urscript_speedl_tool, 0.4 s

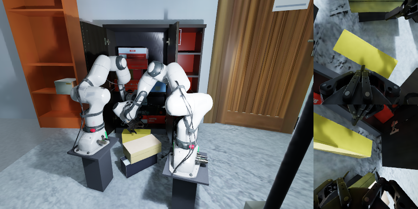R -152 674 1185, 49 81 33, 83 -54 10, 80. L -200 690 1360, -5 99 -15, -88 -11 -46, 1. Camera 921, 0 33 94, 100 -1 0

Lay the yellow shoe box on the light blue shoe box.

speedl(in_tool([0.012, -0.020, 0.011, -0.03, 0.02, 0.03]), a=5) # right
rq_move(27) # right
speedl(in_tool([-0.012, -0.012, 0.004, 0.00, 0.00, 0.00]), a=5) # left
rq_move(255) # left
